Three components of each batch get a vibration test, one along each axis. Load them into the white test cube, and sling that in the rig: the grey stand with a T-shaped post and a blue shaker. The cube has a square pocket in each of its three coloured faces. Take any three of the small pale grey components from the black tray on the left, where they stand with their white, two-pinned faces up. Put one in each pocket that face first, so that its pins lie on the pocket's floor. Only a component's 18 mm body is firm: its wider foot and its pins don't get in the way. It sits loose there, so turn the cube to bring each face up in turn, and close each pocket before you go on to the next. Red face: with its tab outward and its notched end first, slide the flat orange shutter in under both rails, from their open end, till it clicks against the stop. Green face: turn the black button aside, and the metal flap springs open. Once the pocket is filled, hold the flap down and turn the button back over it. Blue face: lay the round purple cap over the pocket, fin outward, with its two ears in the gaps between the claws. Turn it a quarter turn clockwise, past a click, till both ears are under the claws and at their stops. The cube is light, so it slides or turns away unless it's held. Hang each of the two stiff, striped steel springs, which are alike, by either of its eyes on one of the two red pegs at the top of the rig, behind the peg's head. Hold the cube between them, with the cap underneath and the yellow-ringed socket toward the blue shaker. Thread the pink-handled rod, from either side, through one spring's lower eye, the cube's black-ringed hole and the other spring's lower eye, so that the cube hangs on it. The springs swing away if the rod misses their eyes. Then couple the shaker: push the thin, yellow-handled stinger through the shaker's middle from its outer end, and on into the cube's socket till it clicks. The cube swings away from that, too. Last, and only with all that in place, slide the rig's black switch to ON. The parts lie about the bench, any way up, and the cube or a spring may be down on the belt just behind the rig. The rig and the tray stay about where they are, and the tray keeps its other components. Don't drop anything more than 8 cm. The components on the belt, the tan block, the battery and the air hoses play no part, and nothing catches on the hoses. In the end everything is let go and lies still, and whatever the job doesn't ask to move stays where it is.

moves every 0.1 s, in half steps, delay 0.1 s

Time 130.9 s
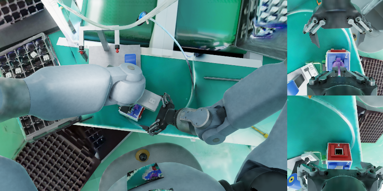C579 R502763290438575523460496408102e602645309 L491754293502600501457502410006e422623273

R507516495504504502500
R504514496506502505500
R506514497506502505500
R508514497504504502500
R504510496
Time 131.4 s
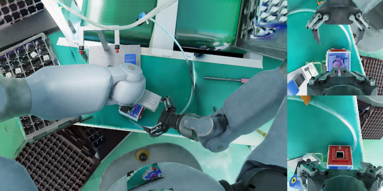C579 R503766289436571529458499409102e601652310 L491755294502600501457502410007e423622273

R500504498 Le508492501
Le506492501
L498498504
hold
hold
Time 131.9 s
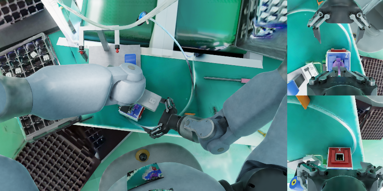C579 R503767289436571530457499410102e601653310 L491755294502600501457502410007e424622273

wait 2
R485514507
R475524511
R481522512
R485520511500498500500e464504516
R485518507e458502518
R489516507
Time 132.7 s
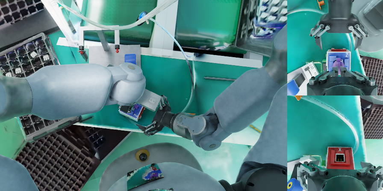C579 R498772291435570529458499409102e594656313 L491755294502600501457502410007e424622273

R493514505
R494510503
R494510501e471500511
R492510501e467500513
R494512503
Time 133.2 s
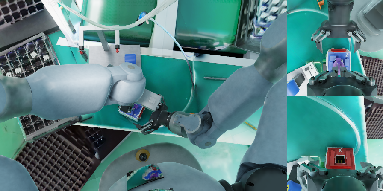C579 R496774292435570529458499409102e588657316 L491755294502600501457502410007e424622273

R498510504
R498506502500500500461
R500502500500500500461
R500502498500500500471
R500502498500500500488
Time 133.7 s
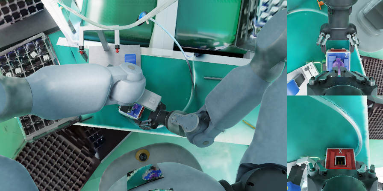C579 R495776293435570529458499409076e586658316 L491755294502600501457502410007e424622273

R500502498500500500488
R500502498500500500488
hold
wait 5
L500510498502498502494
L500518498504498504494
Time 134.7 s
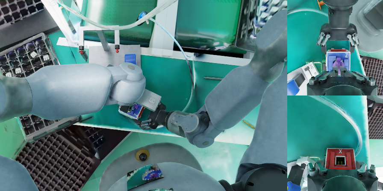C579 R495776293435570530458499409076e585658316 L491755294501600502458502409007e424622273

L503522492502498504494
L503514492
L503512494
L502512496e514500505
L502512496e516498506
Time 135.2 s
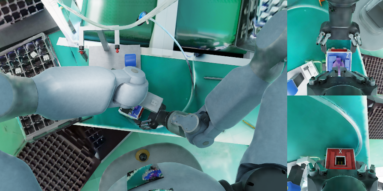C579 R495776293435570530458499409076e585658316 L491759294499600503459502409007e426624275

L500510500
L500510500
L500510500
L500508500500518500494
L500508500500534500494
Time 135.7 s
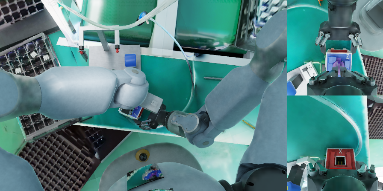C579 R495776293435570530458499409076e585658316 L491760294499600503456502410006e428623276

L500506500502540502495
L500506500502540500495
L500506500502540500495e488514501
L500506500500538500495e480526502
L502506498500536500495
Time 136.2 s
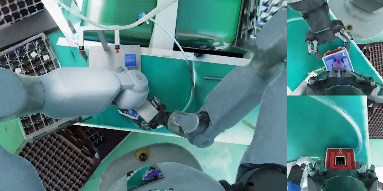C579 R495776293435570530458499409076e585658316 L491760294500600504425502434006e429621276

L502506500500538500495
L502506500500540500495e484520500
L502506500502538500495e472530499
L502506500500536498495
L502506500500538498495
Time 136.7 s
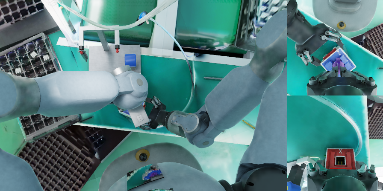C579 R495776293435570530458499409076e585658316 L491760294501600504407502462006e426624275

L502506500500538500495e482522500
L502506500502540500495e474534499
L502506500500538498495
L502506500500538500495
L502506500500536500495e480528498
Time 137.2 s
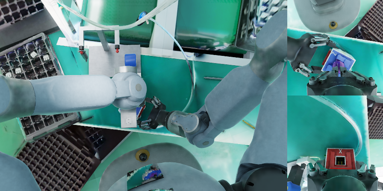C579 R495776293435570530458499409076e585658316 L490760294502600503400502503006e423627275

L502506498500538498495e470538497
L504506498500536498495
L502506500500538500495
L502506500500538500495e484526498
L502506500500536500495e480532498
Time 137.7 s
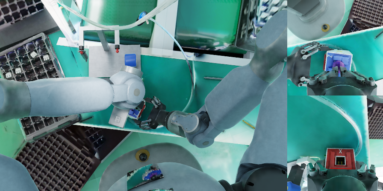C579 R495776293435570530458499409076e585658316 L490760294503600503407502536006e420630274

L504506498500524498495
L502506500500514498495
L502506500500508500495
L502506500
L502506500
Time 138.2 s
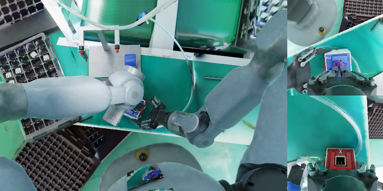C579 R495776293435570530458499409076e585658316 L490760294504600502414502551006e417633273

L502506500
L502506500
L502506500
L502506500
L502506500
L502506500
L502506500
L502506500
L502506500
L502506500
L502506500500498500515
L502506500500498500515
L500504498500500500511
L502502496
L502502496
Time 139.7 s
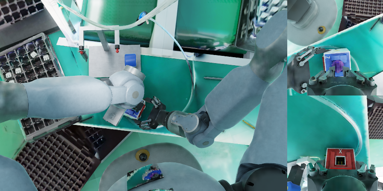C579 R495776293435570530458499409076e585658316 L490761295503600503414502551019e417632273

L503502494
L503502494
L501472494
L499442494
R502480498496502500490 L475444509502494498500
R502460498494502501490 L450464515502488500500
R498458504496502504490e512462497 L455482507500490500500
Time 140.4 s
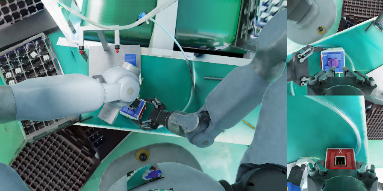C579 R496773292436571528457497410076e587656316 L484751296503600503411501546019e413626268

R497470506491508505490e515470495 L455492509502492500500
R498478504483512506490 L442496512502488500500
R497476506481514508490 L434496515502486500500e475472467
R493478511491508507490 L463498508502492500500e498468484
R493482509491508507490 L461500512502492500500
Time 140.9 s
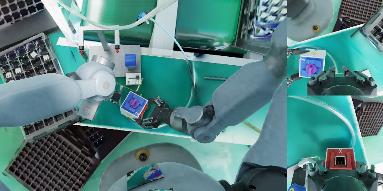C579 R496769292436573524451485414076e593650314 L471749300502600506407500537019e405622261

R495482508483512506490 L446502515502488500500
R497478510481514508490 L429502521502484500500e481482472
R493480511491508507490 L463500512502492500500e501474488
R495484510491508505490 L458500516504492502500
R495484508483512504490 L446504517502488500500
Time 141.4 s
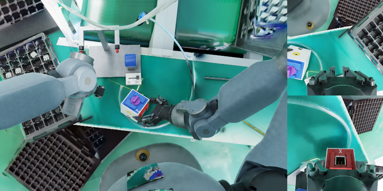C579 R497767291435574518444470422076e599648311 L458750304502600508404499529019e402618256

R497482510483514506490 L431506521502484500500
R493484511491508505490e526498487 L460502514502492500500e503480490
R497486510489508505490 L463504512502492498500e509474493
R497484510485512507490 L444504518504488500500
R499484512483514504490 L427508523504484500500
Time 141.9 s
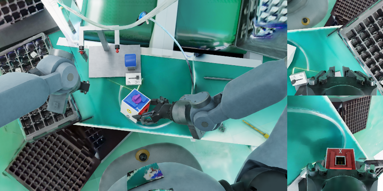C579 R497766291435574514439459432076e605647308 L446751307501600510402499520019e400616252

R495486512492508503490 L462504514502492500500
R495486514492508503490 L461506512500490500500e506488499
R497488510483514504490 L446510515502488498500e504486496
R497484514483516504490 L427508525504486500500
R497488512492508503490 L458504514502490500500
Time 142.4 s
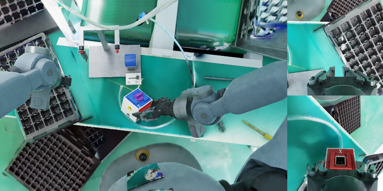C579 R498764291435575508433447448076e609646305 L430753312500599512400499508019e398615249

R495488514492508503490 L460506514502490500500
R499488512484512502490 L448512515502488498500e500498500
R497486514483514504490 L430516519502486500500e502498500
R497488514492508503490 L456506516502492502500
R497490510492508501490 L460508516504492500500
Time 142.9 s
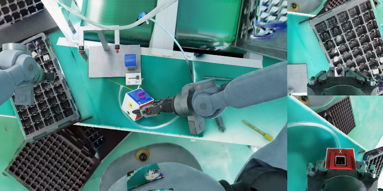C579 R498763291434575504430441461076e612646302 L417755316498599514400498499019e396615248

R497488510486514503490 L448516517504488498500
R497486512482514502490 L430520517502484498500e499508506
R499490512490508501490 L461512512502490498500e511496511
R496490516492508501490 L458510514502492500500
R499490510486514501490 L448514519502490498500
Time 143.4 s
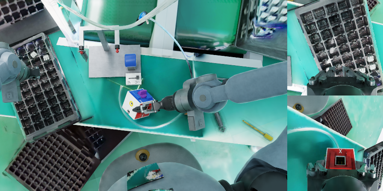C579 R498762291435576499427437475076e614645301 L406758319498599517401500490019e396617248

R499488514484514502490 L429520521504486500500
R497490512492508501490 L459514512502490500500
R498492516492510501490 L463516512502490500500e507508515
R499490510484512500490 L450522517502488498500e508514519
R499492512484514498490 L434526517502488500500
